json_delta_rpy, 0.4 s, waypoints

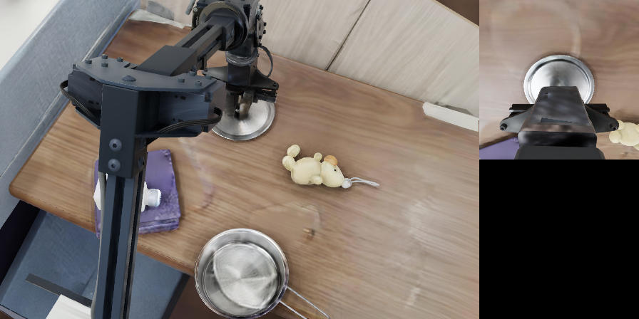R 392 59 19, -11 -2 -99, 15 -99 0, 11. Camera -4 -120 617, 46 21 -86, 41 -91 0

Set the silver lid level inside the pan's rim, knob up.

{"arm": {"position": {"x": -34.7, "y": -14.7, "z": 37.8}, "rotation": {"roll": 0.0, "pitch": 0.6, "yaw": 7.1}, "grip": 0.00}}
